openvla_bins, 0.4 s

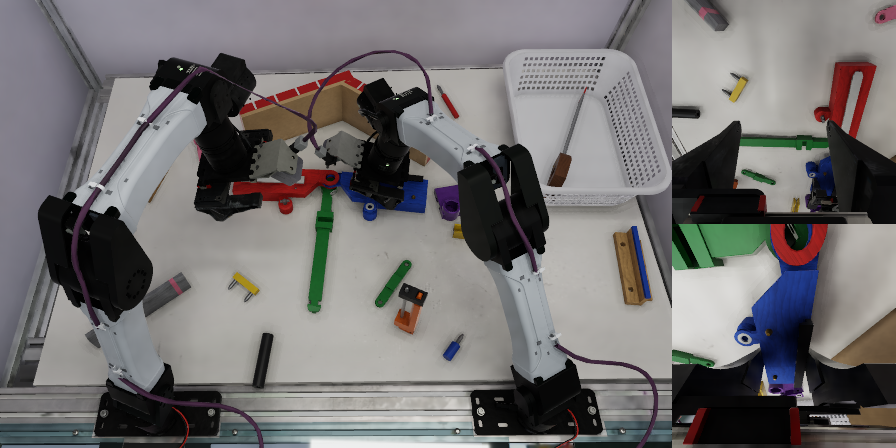R 103 -63 1077, -20 44 87, 15 -87 47, 58. L -178 -52 910, 19 51 84, 7 -86 50, 87. Camera 929, -3 -50 -87

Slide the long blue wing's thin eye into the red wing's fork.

128 128 129 128 128 128 47 128 128 128 128 128 128 253
